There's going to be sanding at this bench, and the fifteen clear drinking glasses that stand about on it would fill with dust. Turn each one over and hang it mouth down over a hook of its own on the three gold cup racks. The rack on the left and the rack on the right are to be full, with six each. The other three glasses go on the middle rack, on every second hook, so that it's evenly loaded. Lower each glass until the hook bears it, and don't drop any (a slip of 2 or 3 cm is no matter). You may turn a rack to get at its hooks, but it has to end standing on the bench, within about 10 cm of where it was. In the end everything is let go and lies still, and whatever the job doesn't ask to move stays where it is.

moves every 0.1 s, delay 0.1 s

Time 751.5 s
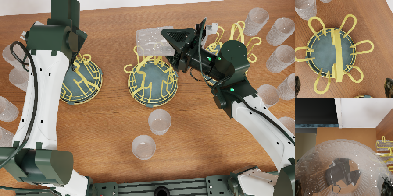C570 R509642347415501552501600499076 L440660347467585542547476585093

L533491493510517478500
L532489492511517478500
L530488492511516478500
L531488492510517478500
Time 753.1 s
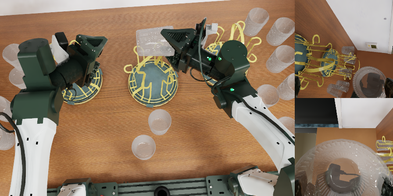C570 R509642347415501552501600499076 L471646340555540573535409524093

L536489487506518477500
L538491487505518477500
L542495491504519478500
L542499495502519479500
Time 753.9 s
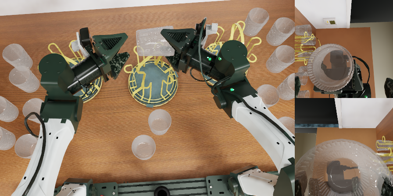C570 R509642347415501552501600499076 L490639340579500561503400497093

L518510509496503498500
L514508510497502498500
L512505509
L511503509
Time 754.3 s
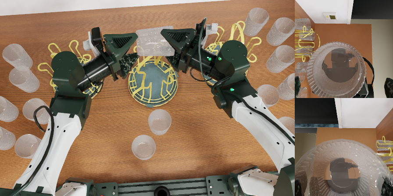C570 R509642347415501552501600499076 L495642342581501559501400500093

L510501508
L510499508
L511498508502502499500
L509495507502502499500
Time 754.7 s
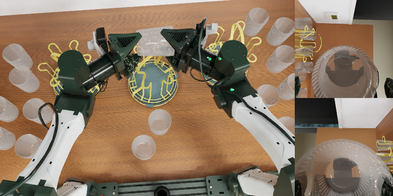C570 R509642347415501552501600499076 L497644344581502559501400502093

L506495505
L504494504
L504495504
L504495504
L504495503
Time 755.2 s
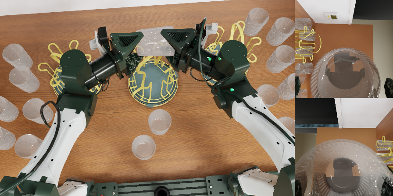C570 R509642347415501552501600499076 L498644344581501559501400501093

L504496502
L503497500
L502499500
hold
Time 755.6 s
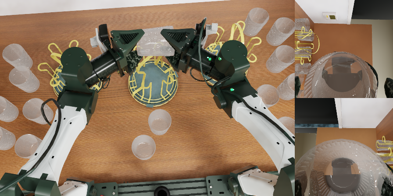C570 R509642347415501552501600499076 L498643345581500559500400500093

hold
hold
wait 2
L501499499500500500460
L501500499500500500460
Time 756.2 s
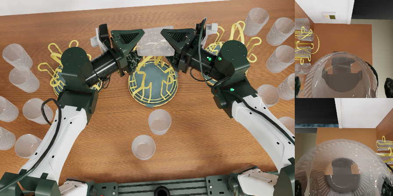C570 R509642347415501552501600499076 L499643345581500559500400500083

L500499500500500500460
L500499500501500500460
L500499500501500500460
L500499500500500500460
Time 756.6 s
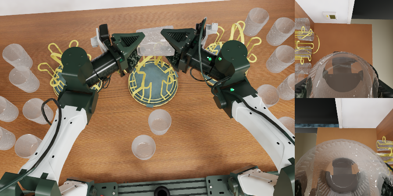C570 R509642347415501552501600500076 L499643345581500559500400501067

hold
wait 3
R500501500500500499518
R500501500500500499518
R500501500500500500515
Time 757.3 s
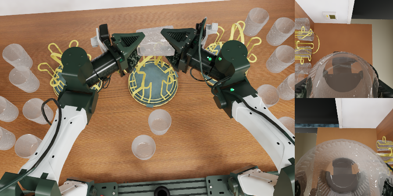C570 R509640347415500552500600501092 L499643345581501559500400501067

R500506501
R500508502
R500508502
R513508498 L488499497
R525509495 L477500495
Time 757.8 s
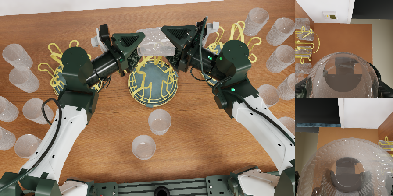C570 R509640347414499552500600501092 L499643345581501558500400501067

R535515487497501495500 L467500493500501505490
R540518482496503491500 L460500494501501509490
R536517479498503489500 L463495493505502512490
R533520477498503487500 L467483493511504514490
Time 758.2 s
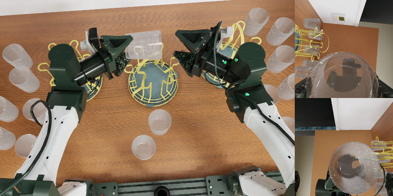C570 R521642343417507555506600496092 L487648346580512559506401512067

R533527478497504485500 L468480492513505516490
R532527480497504485500 L470480493514506516490
R532525481498504483500 L470482495515506518490
R533526481498505482500 L469486498515507519490
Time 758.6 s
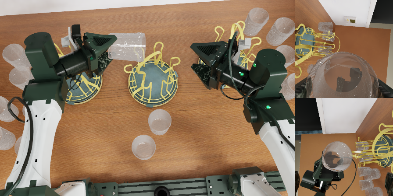C570 R531648336421522558518598488092 L478646344579522557518403513067

R527517486501504484500 L474492501514506517490
R528511487503504483500 L472495503514506518490
R533512486501505481500 L470496502511506519490
R528508491503505484500 L474495504512505516490
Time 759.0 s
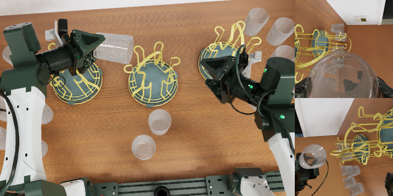C570 R540656329429539558533592479092 L469644343577534554534407511067

R529507491504505482500 L471496507513505519490
R532512487500506480500 L469499505509505520490
R527510491500506483500 L474499506509504516490
R529509492501506481500 L471501507510504518490
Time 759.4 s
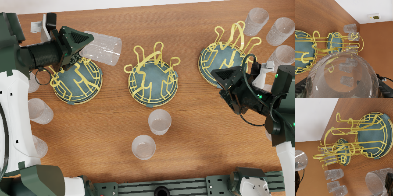C570 R549660323441553561548584474092 L459643345571546553552415505067

R534513488498507480500 L469502504507504520490
R528511491499506484500 L474501504506503516490
R530511491499506482500 L470502506506503517490
R533515486497507480500 L468504504504503518490
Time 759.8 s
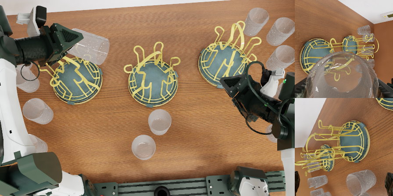C570 R556663319452562562557576468092 L453643345564556553565424502067

R528512490497506483500 L473504505504502514490
R530513489497506482500 L471505505504502516490
R535517486495507480500 L468505503502502518490
R529514488496506484500 L473504503502502514490
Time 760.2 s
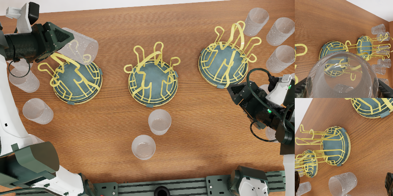C570 R564667315466571562566565462092 L445643346556565552576435499067

R530516486495506482500 L469506503502502516490
R534522482492508481500 L467507502500502517490
R529520485493507485500 L472506503501502514490
R532525483491507484500 L469507503501502516490
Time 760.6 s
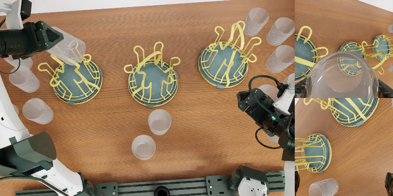C570 R572669311483576562574552457092 L436643347545572552586449497067

R534533480488508484500 L467508502500502517490
R530532480488507486500 L470507502500501514490
R531531478488507485500 L467509502499501515490
R534531476488507483500 L464510501499501516490
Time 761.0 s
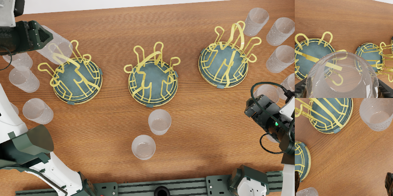C570 R581674307499581559577538449092 L428643348533578553593463495067

R531530477489506485500 L466510501499501515490
R533531477489506485500 L465514500499501515490
R534531477489506485500 L465516501499501516490
R534531477489506486500 L465518502498501515490
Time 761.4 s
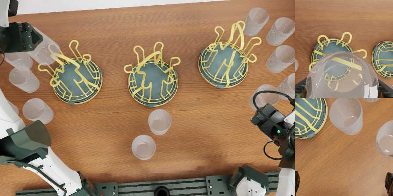C570 R591680301516583554577523441092 L419645350521582553597478494067

R523525482490503490500 L474518498496501510490
R519524486491502492500 L481522497497501508490
R517525488493502493500 L485526499497501506490
R517526487493503495500 L489525494497500505490
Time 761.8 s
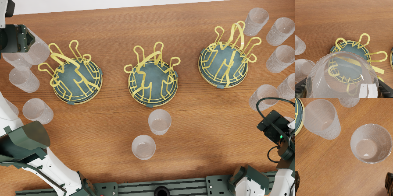C570 R599685298529582549577511437092 L412650352513584553599489493067

R514525488492502496500 L492511491500500506490
R511522490493502497500 L494502489502500506490
R509521491493502498500 L495498489502500505490
R508520490494502499500 L496498490501499505490
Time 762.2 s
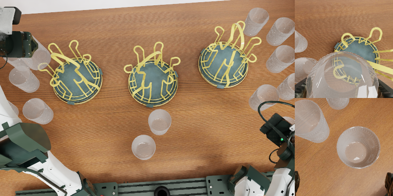C570 R604688296534581547576505435092 L410658352510586550599493493067

R508519490494502499500 L495501491501499504490
R507520491494502499500 L495502491501499504490
R506520492494502499500 L496501491501500504490
R504518492495502500500 L497497491501500503490
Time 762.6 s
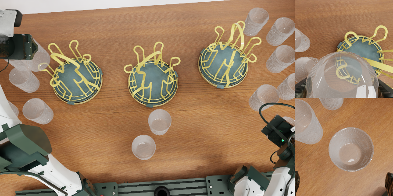C570 R606691296538581546576501435092 L409660352507586550600496493067

R502516492495502501500 L498494491502500503490
R501514492495502502500 L499493492502500503490
R501514493496502502500 L499493492
R500514493496502502500 L499493492
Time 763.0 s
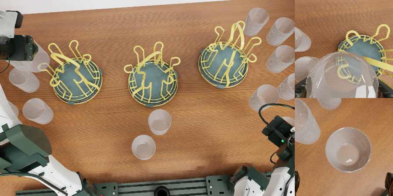C570 R607691295539581545576500435092 L409660351506586550600497493067

R500514494496502502500 L499494494
R500511495497501501500 L498497496
R500506497 L498500498
R500503498 L498502499
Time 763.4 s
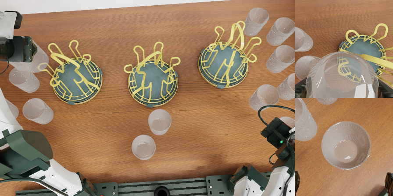C570 R607694294538582542575500434092 L409658350505586551600499492067

L498502500
hold
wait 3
R503504503 L499507499
R506509505 L498513498
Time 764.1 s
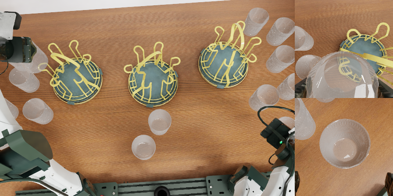C570 R607694294539582542575499434092 L408659350504586552600499493067

R507513506 L499518497
R506516506 L501516497
R505515507 L503515498500500501490
R505513507500500501500 L505515498
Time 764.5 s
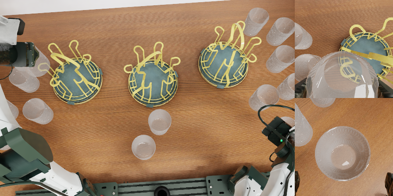C570 R610698296540581543574499433092 L408666350505586551600499493067

R505513507 L506519499501500502490
R505515507 L508524499
R504517507 L508527499
R504517507 L509528500500500501490
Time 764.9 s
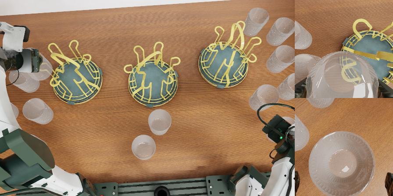C570 R613702299540581543574498433092 L407674349502585552600501494067

R504516506 L508526502499500501490
R503514505 L508522501499500501490
R502512504 L506517502
R500508502 L506509502
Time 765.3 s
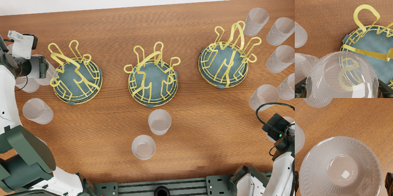C570 R615707301540581543574498433092 L408684349501586552600503494067

R500507502 L505507502
R500506503 L505507503500500501490
R500506503 L505509502
R500507502 L505509501
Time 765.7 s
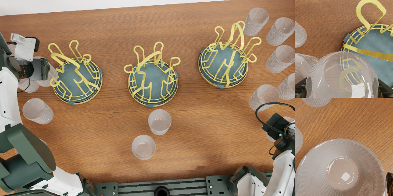C570 R615709302540581543574498433092 L407687349500586552600504494067

R500506503 L505508502
R500506502 L505509502
R500506502 L505509502
R499505502 L505508501
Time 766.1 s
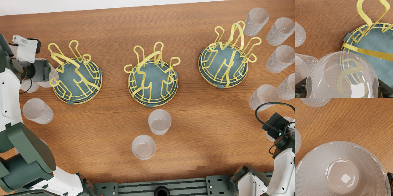C570 R616710302540581543574498433092 L407689350499585552600505494067

R498504501 L505507500
R498502501 L505507500497500499490
R498502501 L505507500497500499490
R498501501 L505507500497500499490
R499501501 L505507500497500499490
R499501500 L505506500
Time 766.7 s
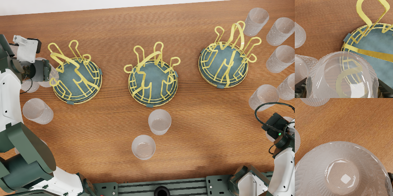C570 R616711302540582542574499433092 L408689350499585553600505494067

L503506500
L501506499
L500506499
L500505499
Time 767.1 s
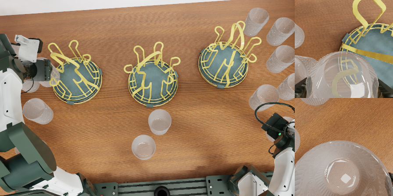C570 R616711302539582542574499433092 L408689350499585552600505494067

L500505499
L500505500
L500505500
L500505500
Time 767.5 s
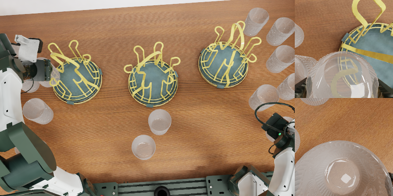C570 R616711302539582542574499433092 L409689350499586552600505494067

L500505500
L500505499
L500505499
L500505499
R500500501500500500460 L500505499499500499528
R500500501500500500460 L500505499499500500528
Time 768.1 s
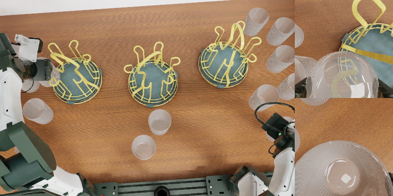C570 R616711302539582542574499433076 L409689350499586552600504494070

R500500500500500500460 L500504499499500500522
R500500500500500500460 L500495499
R500500500500500500460 L500491500
L500491500
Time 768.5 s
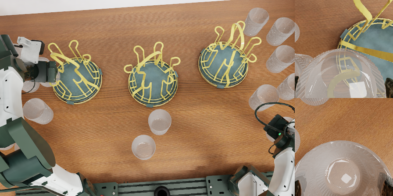C570 R616711302539582542574499433077 L409693350500587549600503494092

R500485500 L500478497503500501500
R500471499 L501465493503500501500
R497450504502499501490 L507450490504500499500
R498432512507498501490 L510439492507500498500
R495427522512496501490 L515441496509499494500
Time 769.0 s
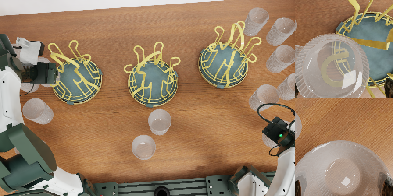C570 R612707298532588535574500433077 L411687345502589545600500494092

R487435527514494503490 L520450499509499490500
R477447525513493508490 L525459499508499487500
R483461520511495506490 L520470502507500490500
R480463522512495507490 L522469502507499489500
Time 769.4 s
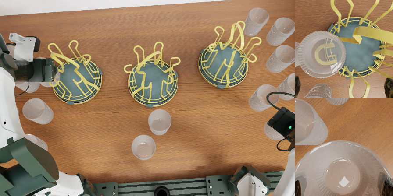C570 R607692302524588541576509436077 L416677342509588547600492496092

R473464523512494510490 L525467501507499487500
R470463524512494511490 L527466500507499486500
R468462525513494513490 L529465501508499484500
R465463525512493515490 L530465500508499482500
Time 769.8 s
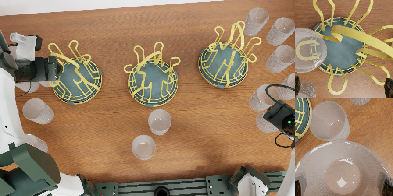C570 R598684307511587548578522441077 L424672341520586548598478499092

R468467522512494514490 L527468500508499484500
R467466523512493516490 L529467500508499483500
R463465522512493518490 L531468498507499481500
R468468521512493515490 L528472498506499483500
